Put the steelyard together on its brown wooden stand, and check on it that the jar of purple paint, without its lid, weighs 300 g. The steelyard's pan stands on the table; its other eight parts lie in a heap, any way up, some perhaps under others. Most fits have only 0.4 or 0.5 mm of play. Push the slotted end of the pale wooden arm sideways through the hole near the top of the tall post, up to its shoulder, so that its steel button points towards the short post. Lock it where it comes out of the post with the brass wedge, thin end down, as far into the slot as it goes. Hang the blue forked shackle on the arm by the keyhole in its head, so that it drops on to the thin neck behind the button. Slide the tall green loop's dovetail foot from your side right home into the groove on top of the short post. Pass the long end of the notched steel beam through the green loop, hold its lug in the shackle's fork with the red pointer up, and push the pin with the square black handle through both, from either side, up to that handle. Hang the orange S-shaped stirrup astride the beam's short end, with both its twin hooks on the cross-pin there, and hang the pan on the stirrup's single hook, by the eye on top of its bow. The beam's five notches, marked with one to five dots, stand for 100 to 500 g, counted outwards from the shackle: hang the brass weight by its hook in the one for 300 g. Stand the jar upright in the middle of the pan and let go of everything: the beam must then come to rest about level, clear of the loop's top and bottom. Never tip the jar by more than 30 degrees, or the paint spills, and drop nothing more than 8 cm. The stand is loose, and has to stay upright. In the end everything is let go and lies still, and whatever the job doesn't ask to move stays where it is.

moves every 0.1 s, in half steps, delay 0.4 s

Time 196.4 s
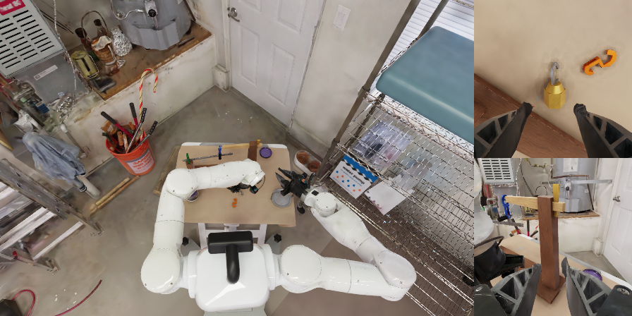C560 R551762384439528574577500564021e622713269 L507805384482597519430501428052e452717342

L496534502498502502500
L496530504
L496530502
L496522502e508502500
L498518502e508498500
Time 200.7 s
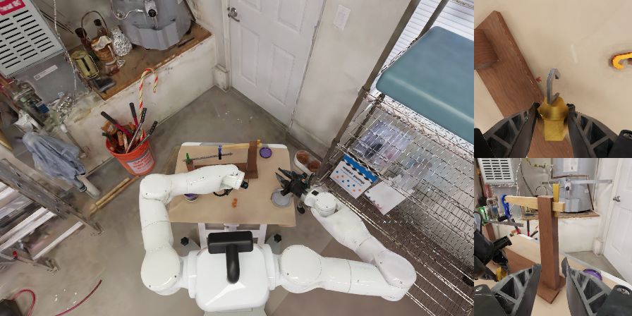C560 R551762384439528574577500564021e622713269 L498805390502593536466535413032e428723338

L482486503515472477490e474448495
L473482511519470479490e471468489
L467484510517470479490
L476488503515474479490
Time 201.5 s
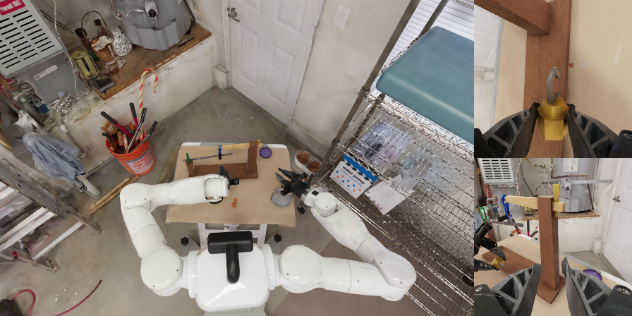C560 R551762384439528574577500564021e622713269 L491801393513580559515557419032e412727330

L482486507515474477490
L482490503513474477490
L484488503515474477490
L482488503515474477490e491516484
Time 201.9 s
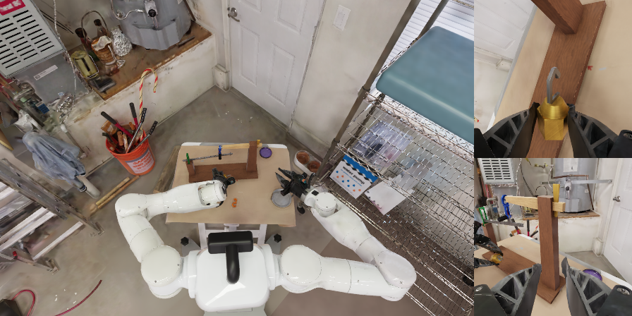C560 R551762384439528574577500564021e622713269 L487798394514571569539560430032e407736324

L482488503513476477490e495510488
L480486507515476479490
L480488505515474477490
L482490503513474477490
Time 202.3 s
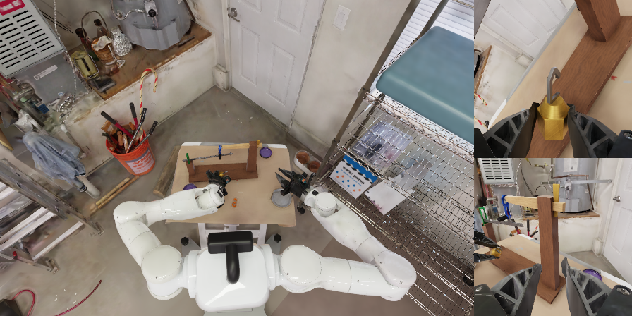C560 R551762384439528574577500564021e622713269 L484796395511560579561558447032e405743319

L484488505513474477490
L484486505515474477490
L482486507515474477490
L482488507515474477490
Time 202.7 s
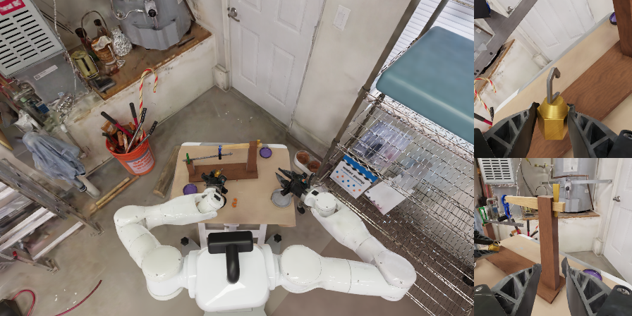C560 R551762384439528574577500564021e622713269 L479794396504550586579552466032e404747316

L482486507515474477490
L482488507513474477490e519540483
L482486509515474477490e523544479
L480488507515472477490
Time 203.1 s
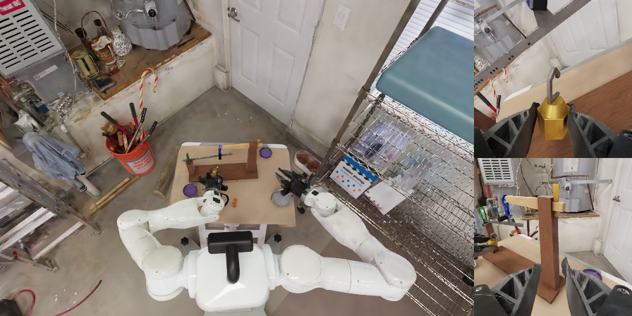C560 R551762384439528574577500564021e622713269 L476792397495541591591540487032e406752314

L480488507515472477490
L481488511515474477490
L481488513513476479490e531538483
L488492509509484486490e525536477
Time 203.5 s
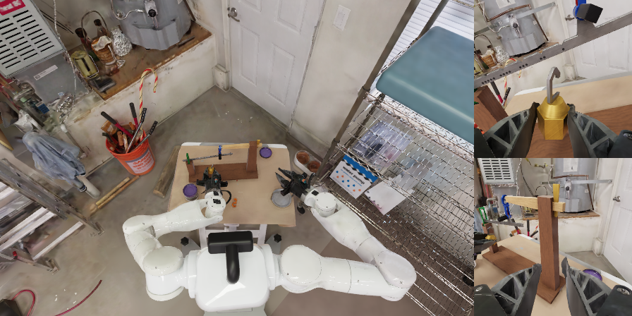C560 R551762384439528574577500564021e622713269 L472789399484532593597524509032e410759311

L492498510504490492490
L493496516502494494490
L495492518504496494490
L495492518504496496490e519522485
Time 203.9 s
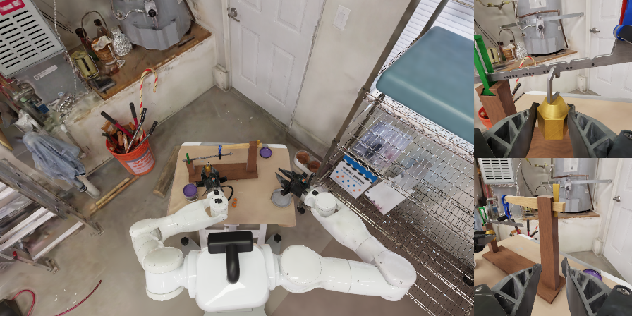C560 R551762384439528574577500564021e622713269 L469787400472527592596508527032e415765309

L495490518504496496490e523526481
L493498514502494494490
L493496512
L498496506
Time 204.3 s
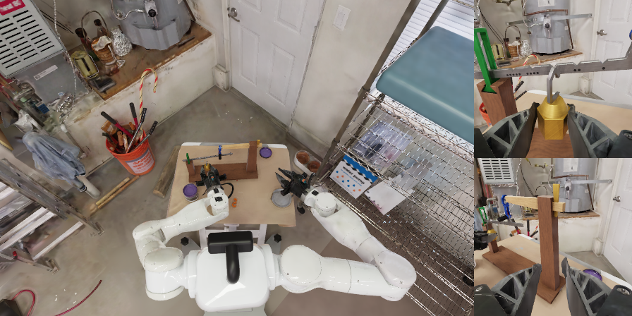C560 R551762384439528574577500564021e622713269 L467787403469526591595503531032e418768308

L500494504e506508492
L500494502e506508492
hold
L500496502
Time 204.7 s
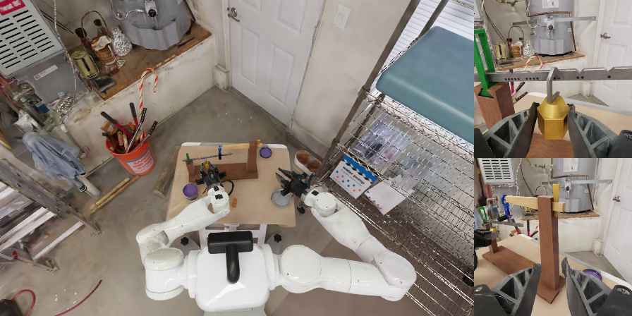C560 R551762384439528574577500564021e622713269 L467787405467526591594501534032e421771306

L500494502
L498496502
hold
hold
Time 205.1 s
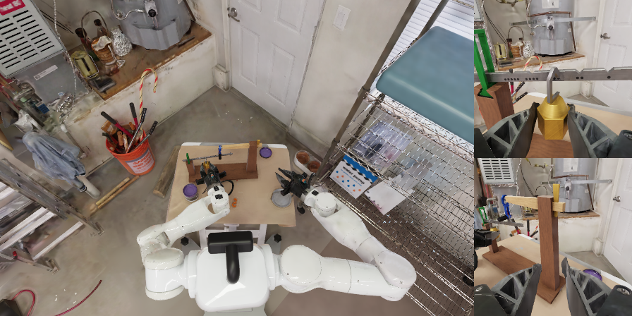C560 R551762384439528574577500564021e622713269 L467787405467526591594501534032e422772305

hold
hold
hold
hold
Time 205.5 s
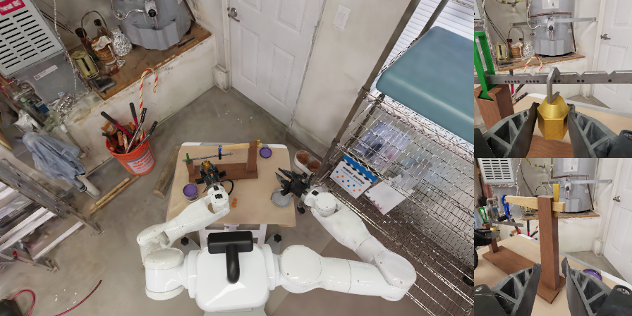C560 R551762384439528574577500564021e622713269 L466787405467525591594500534032e422772305

L496502502
L492502506
L492502506
L494502504e507510486
Le509512486
L500504500
hold
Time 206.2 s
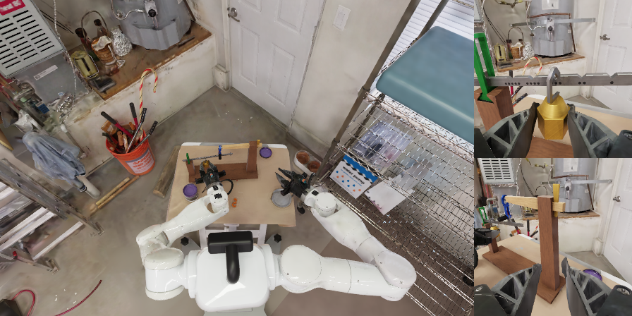C560 R551762384439528574577500564021e622713269 L466786406468525591594500533032e421772305

hold
hold
hold
hold
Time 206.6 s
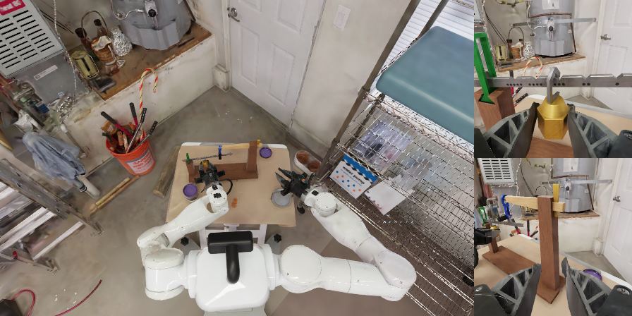C560 R551762384439528574577500564021e622713269 L465787406467525591594501534032e422773303

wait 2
L500500502
L500500504
L500498510
L499498516e514512491
L497500518e519514489
L495506512
L496504508
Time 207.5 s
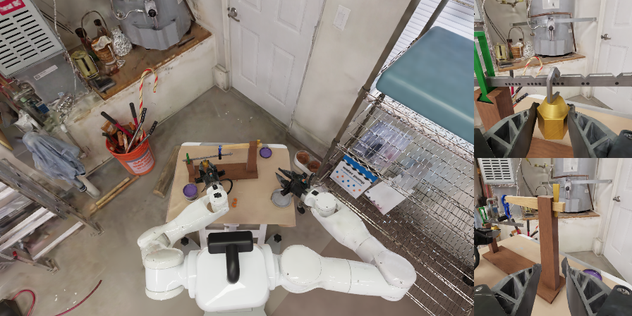C560 R551762384439528574577500564021e622713269 L465787407467525591594500534032e423773303

hold
hold
L502504500
L502510500
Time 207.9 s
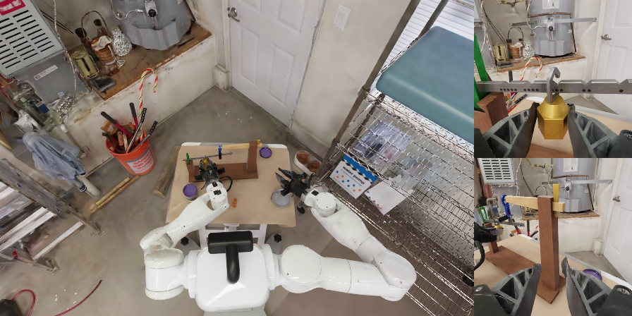C560 R551762384439528574577500564021e622713269 L465787410467525591594500534032e425774303

L500514500e513514485
L500518498e513516481
L498516496
L498506498
L500504498
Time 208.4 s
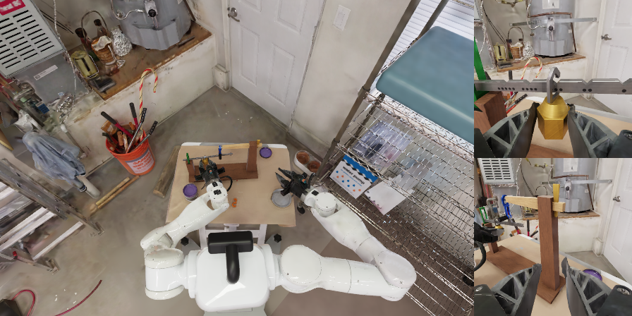C560 R551762384439528574577500564021e622713269 L465787411467525591594500534032e425775303

L500504498
L500504498
L500504498
L502504498
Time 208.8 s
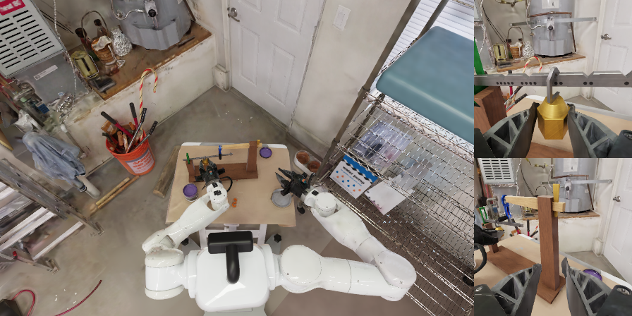C560 R551762384439528574577500564021e622713269 L465789410467525591594500534032e427776301

L502504498
hold
hold
hold
L500502500498500500514
L500502500498500500513
L500502500500500500511
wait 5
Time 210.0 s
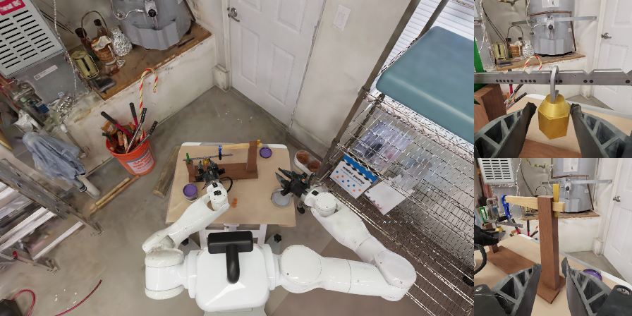C560 R551762384439528574577500564021e622713269 L465789410467525591594500534043e427776300

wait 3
R480522491496490494540 L507494482
R461544482493480488540 L514490463
R465542484494484490531 L514492465
R467542482494484490513 L510490462498506500500e500514464
R461552478493478486500 L508482454498508500500e494516454
R467542484493482488500 L506488460
